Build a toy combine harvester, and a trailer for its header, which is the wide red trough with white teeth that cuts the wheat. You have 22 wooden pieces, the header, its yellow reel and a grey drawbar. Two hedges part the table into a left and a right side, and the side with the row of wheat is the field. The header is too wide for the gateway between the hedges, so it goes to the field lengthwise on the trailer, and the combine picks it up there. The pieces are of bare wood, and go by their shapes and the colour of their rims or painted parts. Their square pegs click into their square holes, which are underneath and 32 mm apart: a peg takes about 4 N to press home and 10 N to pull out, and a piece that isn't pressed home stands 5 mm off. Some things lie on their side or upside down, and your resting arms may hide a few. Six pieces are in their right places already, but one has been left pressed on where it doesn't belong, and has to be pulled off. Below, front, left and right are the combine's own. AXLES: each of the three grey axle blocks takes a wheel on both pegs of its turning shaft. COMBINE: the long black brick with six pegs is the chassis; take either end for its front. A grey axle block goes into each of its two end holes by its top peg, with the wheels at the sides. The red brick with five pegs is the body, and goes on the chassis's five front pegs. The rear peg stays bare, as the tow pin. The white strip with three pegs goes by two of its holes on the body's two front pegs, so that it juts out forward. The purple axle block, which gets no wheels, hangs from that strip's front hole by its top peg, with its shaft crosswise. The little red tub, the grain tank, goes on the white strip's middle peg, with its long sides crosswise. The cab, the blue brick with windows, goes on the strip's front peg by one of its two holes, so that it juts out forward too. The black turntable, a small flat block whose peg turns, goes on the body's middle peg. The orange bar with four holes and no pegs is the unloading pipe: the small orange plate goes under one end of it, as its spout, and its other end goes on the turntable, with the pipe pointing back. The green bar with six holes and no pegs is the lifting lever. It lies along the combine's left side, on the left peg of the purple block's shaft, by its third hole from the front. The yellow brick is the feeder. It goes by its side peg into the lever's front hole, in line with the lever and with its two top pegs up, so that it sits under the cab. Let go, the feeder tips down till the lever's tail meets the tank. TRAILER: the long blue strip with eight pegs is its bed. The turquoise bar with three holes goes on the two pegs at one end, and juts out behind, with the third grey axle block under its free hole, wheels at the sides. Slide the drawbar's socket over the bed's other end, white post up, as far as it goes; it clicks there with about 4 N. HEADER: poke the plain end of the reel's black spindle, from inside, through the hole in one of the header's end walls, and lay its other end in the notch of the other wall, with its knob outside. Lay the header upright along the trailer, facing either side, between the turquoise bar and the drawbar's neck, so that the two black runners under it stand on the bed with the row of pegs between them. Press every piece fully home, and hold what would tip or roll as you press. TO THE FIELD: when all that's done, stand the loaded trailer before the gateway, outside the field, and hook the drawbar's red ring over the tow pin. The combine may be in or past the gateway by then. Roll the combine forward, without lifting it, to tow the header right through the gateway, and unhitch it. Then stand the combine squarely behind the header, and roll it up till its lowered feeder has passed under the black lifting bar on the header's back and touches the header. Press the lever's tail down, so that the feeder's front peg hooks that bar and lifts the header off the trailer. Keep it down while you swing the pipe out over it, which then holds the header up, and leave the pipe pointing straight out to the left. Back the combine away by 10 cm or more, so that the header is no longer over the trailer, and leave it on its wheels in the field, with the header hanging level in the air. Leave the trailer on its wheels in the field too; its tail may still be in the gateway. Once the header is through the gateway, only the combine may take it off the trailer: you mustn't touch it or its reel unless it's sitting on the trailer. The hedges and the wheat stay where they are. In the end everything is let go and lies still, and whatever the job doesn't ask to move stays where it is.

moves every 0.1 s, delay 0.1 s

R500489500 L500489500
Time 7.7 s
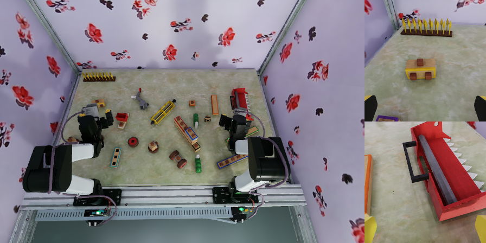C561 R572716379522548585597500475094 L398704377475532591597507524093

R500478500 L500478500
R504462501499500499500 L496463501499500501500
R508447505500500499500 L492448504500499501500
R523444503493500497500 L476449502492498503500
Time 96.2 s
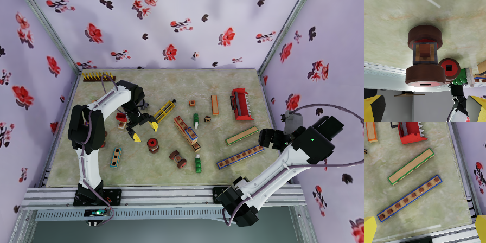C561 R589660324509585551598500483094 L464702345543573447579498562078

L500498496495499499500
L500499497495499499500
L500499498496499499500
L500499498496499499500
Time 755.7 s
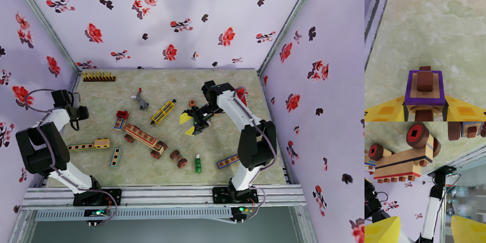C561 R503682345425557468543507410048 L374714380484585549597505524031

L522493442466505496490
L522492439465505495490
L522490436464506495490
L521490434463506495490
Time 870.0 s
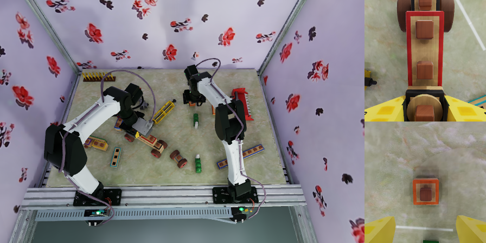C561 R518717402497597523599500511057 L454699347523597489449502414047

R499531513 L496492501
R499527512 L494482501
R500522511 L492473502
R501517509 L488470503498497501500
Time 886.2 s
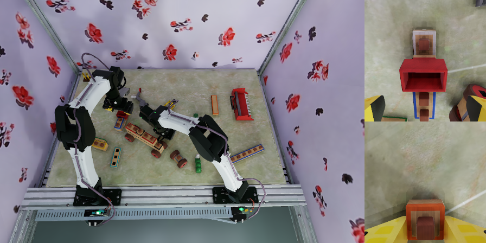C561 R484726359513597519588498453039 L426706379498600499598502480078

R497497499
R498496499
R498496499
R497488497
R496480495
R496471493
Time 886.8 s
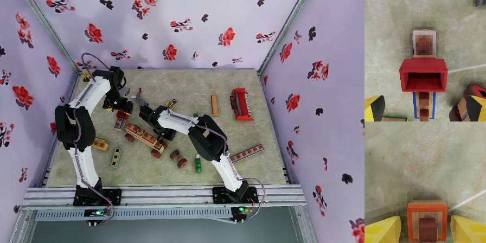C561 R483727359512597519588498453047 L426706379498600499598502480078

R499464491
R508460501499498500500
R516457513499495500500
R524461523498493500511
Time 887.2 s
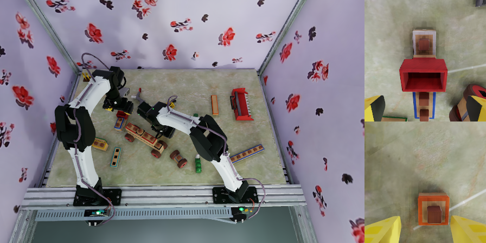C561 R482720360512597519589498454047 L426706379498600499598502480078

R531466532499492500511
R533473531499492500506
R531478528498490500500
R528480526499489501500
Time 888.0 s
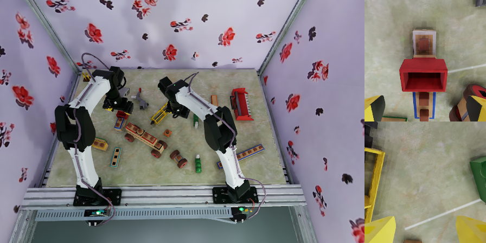C561 R500711382508598518594499466057 L426706379498600499598502480078

R530491525500489501500
R530491527501489501500
R530494526501489501500
R532497525501489500500
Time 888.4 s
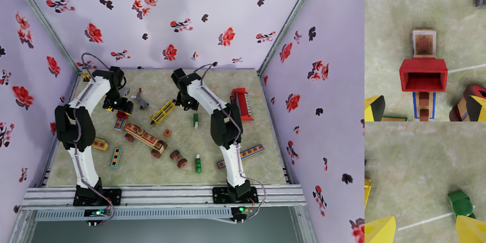C561 R513709392506598518597499474057 L426706379498600499598502480078

R532498524501489500500
R531497525502489501500
R532497525503489501500
R533497525504489501500
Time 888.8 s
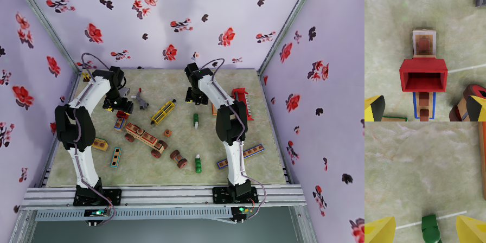C561 R523710398505598517598498481057 L426706379498600499598502480078

R532497525504489501500
R532498526506489501500
R530498526506489501500
R526499523506490501500
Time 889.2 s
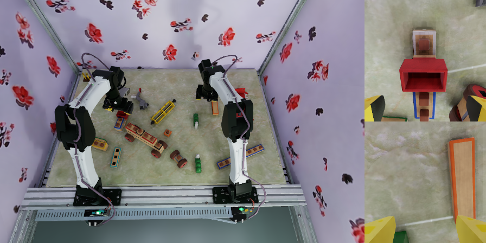C561 R536710403504598517599498489057 L426706379498600499598502480078

R520499521506492501500
R514500519506493501500
R509500518507494501500
R507500517507495501500
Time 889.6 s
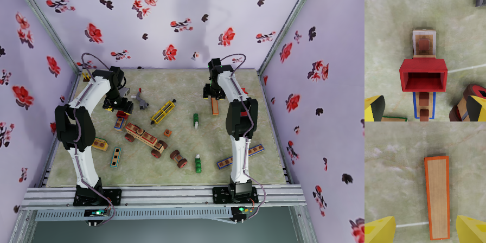C561 R545712407504598518600497495057 L426706379498600499598502480078

R506500516506496501500
R506501514505497501500
R506503512505498501500
R505501513505498501500
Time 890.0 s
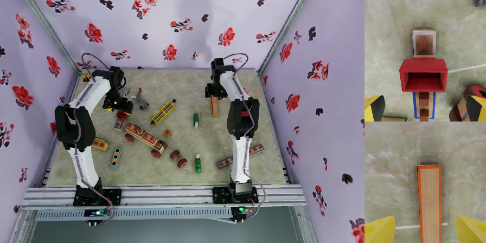C561 R548714409504598520600497499057 L426706379498600499598502480078

R505500513505498502500
R503500511505498502500
R501499510505499502500
R499498509505499501500
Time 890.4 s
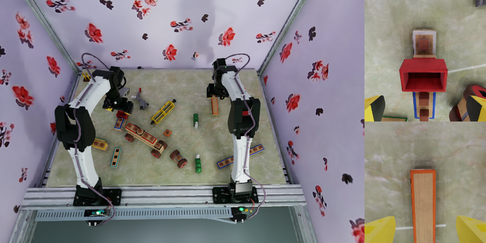C561 R550714410503598521600497500057 L426706379498600499598502480078

R498498508504500501500
R498498507504500501500
R498498507504500501500
R498498507504500501500
R498498507504500501500
R498498507504500501500
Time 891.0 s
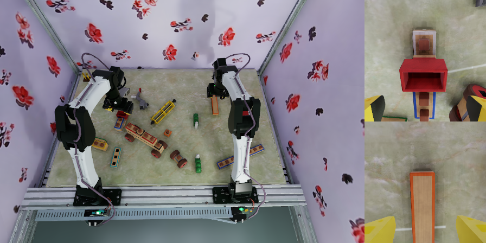C561 R550714411503598522600497500057 L426706379498600499598502480078

R498498505503500501500
R498499503
hold
hold
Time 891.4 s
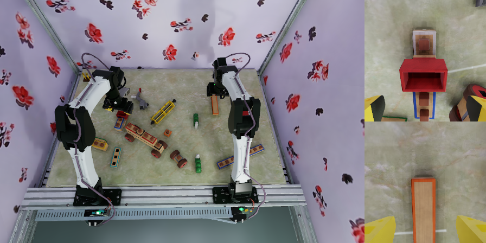C561 R550714412503597524600497500057 L426706379498600499598502480078

hold
R499508501
R499516502
R499522503500500501500
R499523504
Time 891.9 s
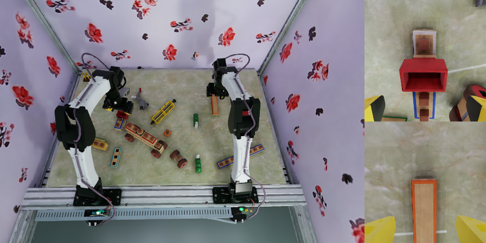C561 R549716413502597525600498500057 L426706379498600499598502480078

R499522505
R500516505
R500513504
R501511504
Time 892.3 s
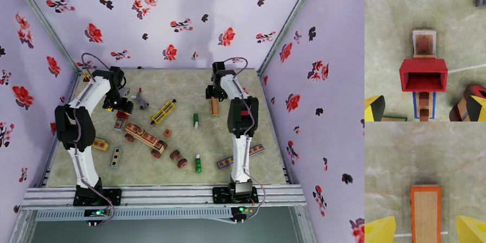C561 R549721414502597525600498500057 L426706379498600499598502480078

R501512503
R501513502
R501514501
R501513501
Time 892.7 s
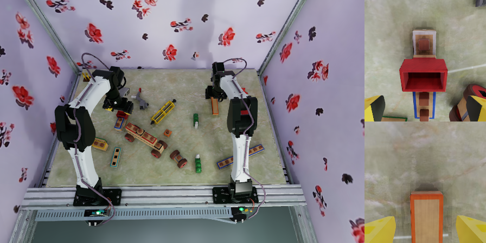C561 R549724415501597525600498500057 L426706379498600499598502480078

R502511500
R502509500
R502506500
R502506499
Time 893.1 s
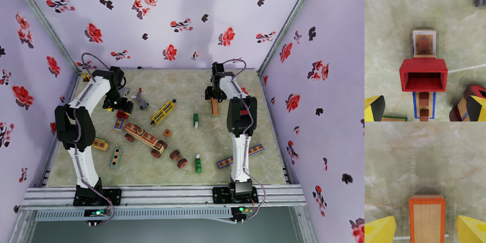C561 R549725415501597525600499500057 L426706379498600499598502480078

R502505499
R502505499
R502505499
R502505499
R502505499
R502505499
R502505499
R502505499
R501503499
hold
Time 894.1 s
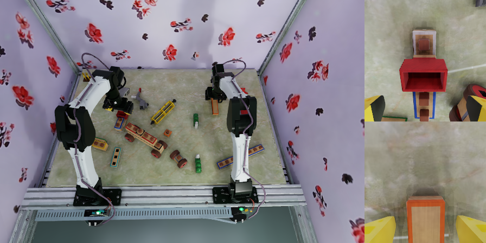C561 R549726415501597525600499500057 L426706379498600499598502480078

hold
hold
R500500500500500500460
R500500500500500500460
R500500500500500501462
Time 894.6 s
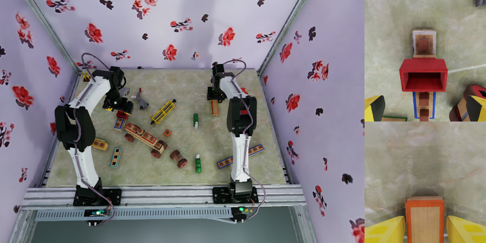C561 R549726415501597525600499500031 L426706379498600499598502480078

R500500500500500500471
R500500500500500500471
R500500500500501500471
R500500500
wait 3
R500493499
R500486499
R497473498500499500490
R494460497
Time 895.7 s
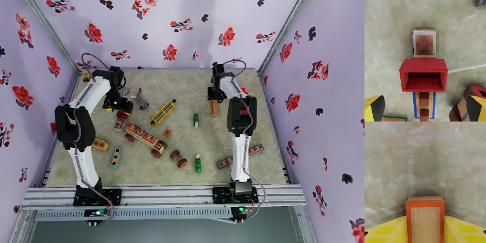C561 R549726415501597525600499500031 L426706379498600499598502480078

R478449490500493500490
R464445481500487500490
R455450473499483500490
R448449471500481500490
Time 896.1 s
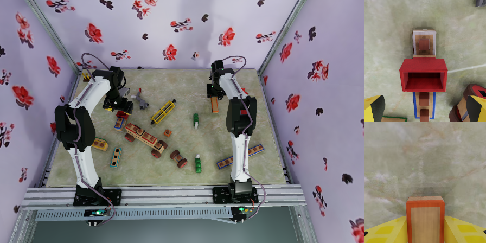C561 R545720414500597523600499504031 L426706379498600499598502480078

R452449474503481501490
R458454473503482501490
R461459471502482500490
R462465468501482500490
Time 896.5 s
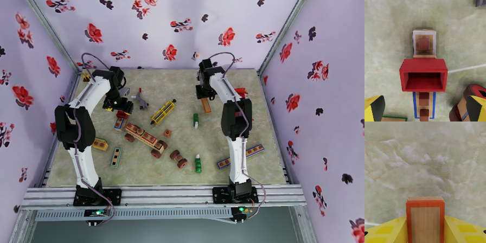C561 R531713408496597523598499522031 L426706379498600499598502480078

R460469465501482500490
R460471462501481500490
R462470464502481501490
R463470465503481501490
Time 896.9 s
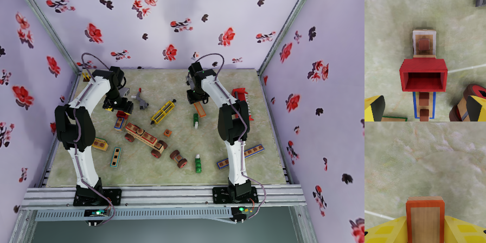C561 R519711399493598520592499538031 L426706379498600499598502480078

R464471464503481501490
R464473465503481502490
R464475465504481503490
R464476465505480503490
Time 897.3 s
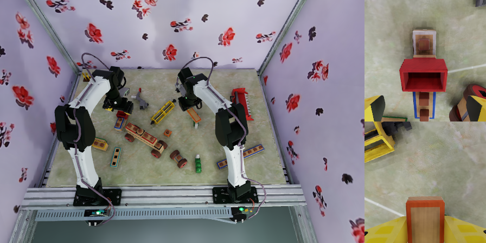C561 R508710389491598517584499554031 L426706379498600499598502480078

R466477466505481503490
R465478467506480504490
R466480466506480505490
R469482465506481505490
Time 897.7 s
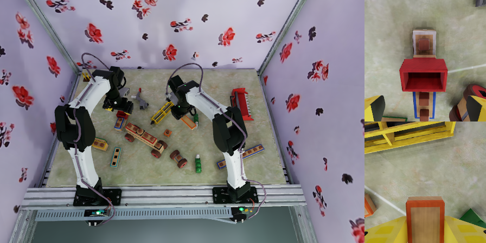C561 R498712376488598513572499570031 L426706379498600499598502480078

R470486466506481505490
R472488469506482506490
R475489473506484506490
R478487479506487506490
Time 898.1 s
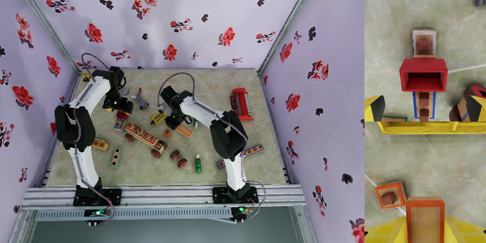C561 R492715366486598511560500580031 L426706379498600499598502480078

R481487486506489506490
R484487490506491506490
R487487492505493506490
R488486493505494506490
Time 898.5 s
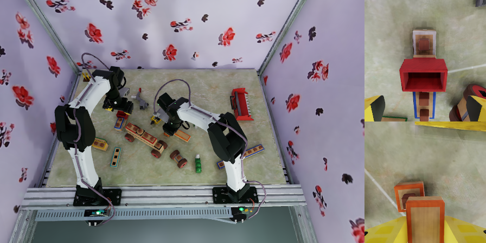C561 R489719361485598510553500585031 L426706379498600499598502480078

R489486493504494505490
R489489491504494504490
R489491490503494504490
R489493489502494504490
